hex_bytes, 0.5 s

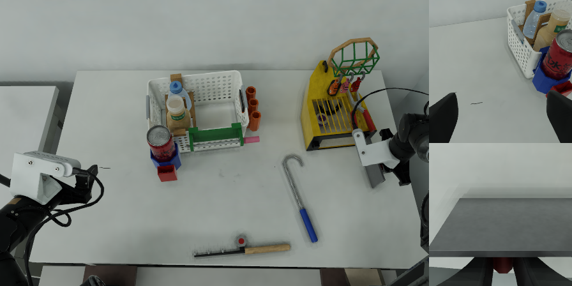R 430 803 323, 15 99 3, -11 -2 99, 15. L -292 587 240, 18 58 80, 97 0 -22, 76. Camera 854, -2 90 44, 100 3 0

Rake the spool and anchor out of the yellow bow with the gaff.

7FA8038107FD7F67DAB1E800800800800800800235
